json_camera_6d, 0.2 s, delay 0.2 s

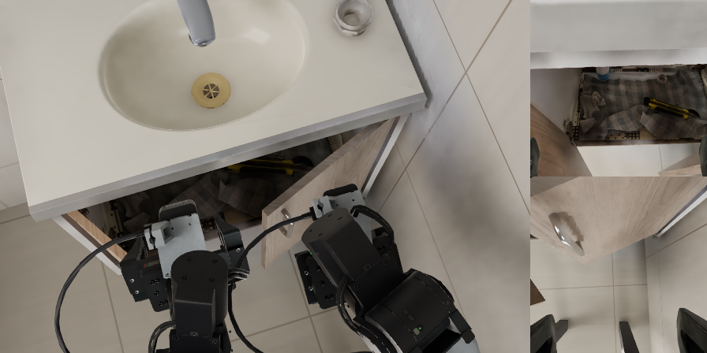R 94 96 856, -13 -18 97, 95 -29 7, 74. L -109 74 842, -24 -58 78, 96 -27 9, 98. Camera 1245, 0 -31 -95
{"right": {"position": [0.094, 0.096, 0.856], "rotation": [-0.269, -0.939, -0.212, 0.955, -0.289, 0.072], "gripper": 0.074}, "left": {"position": [-0.109, 0.074, 0.842], "rotation": [-0.156, -0.771, -0.617, 0.959, -0.268, 0.094], "gripper": 0.098}}

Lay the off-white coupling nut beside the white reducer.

{"right": {"position": [0.087, 0.103, 0.881], "rotation": [-0.377, -0.857, -0.352, 0.888, -0.442, 0.125], "gripper": 0.025}, "left": {"position": [-0.140, 0.118, 0.797], "rotation": [-0.203, -0.738, -0.643, 0.933, -0.345, 0.102], "gripper": 0.098}}
